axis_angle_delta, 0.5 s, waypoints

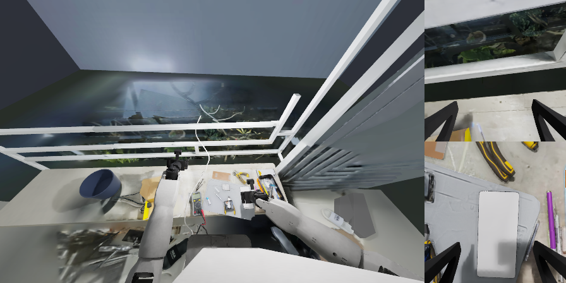R 389 -188 66, 37 4 -93, 10 -99 -1, 86. L 589 290 182, 78 8 -62, -2 -99 -15, 89. Base. Camera 161 61 918, 63 0 -77, 0 -100 1

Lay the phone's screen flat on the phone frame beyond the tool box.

right position: -0.3 -0.4 0.0; rotation: 0.03 0.13 -0.99 1.8; gripper: 8.7
